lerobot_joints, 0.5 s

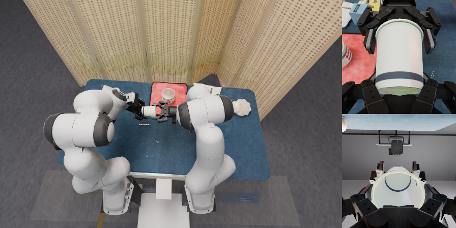R joints 28 20 -22 -141 101 85 -25, 424 46 207, 2 100 2, -100 2 -1, 85. L joints 21 -2 -25 -145 -61 125 88, 427 85 178, -2 -71 -70, -100 3 0, 57. Camera -196 -44 1231, 51 -2 -86, -1 -100 2
{"right_j1.pos": 27.8, "right_j2.pos": 20.2, "right_j3.pos": -22.0, "right_j4.pos": -141.1, "right_j5.pos": 100.9, "right_j6.pos": 85.2, "right_j7.pos": -24.7, "right_grip.pos": 100, "left_j1.pos": 20.9, "left_j2.pos": -1.5, "left_j3.pos": -25.1, "left_j4.pos": -145.1, "left_j5.pos": -61.2, "left_j6.pos": 125.3, "left_j7.pos": 88.5, "left_grip.pos": 67}

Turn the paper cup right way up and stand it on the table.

{"right_j1.pos": 28.8, "right_j2.pos": 19.2, "right_j3.pos": -21.2, "right_j4.pos": -141.0, "right_j5.pos": 102.3, "right_j6.pos": 87.7, "right_j7.pos": -23.1, "right_grip.pos": 100, "left_j1.pos": 20.9, "left_j2.pos": -1.5, "left_j3.pos": -25.1, "left_j4.pos": -145.1, "left_j5.pos": -61.2, "left_j6.pos": 125.3, "left_j7.pos": 88.5, "left_grip.pos": 67}
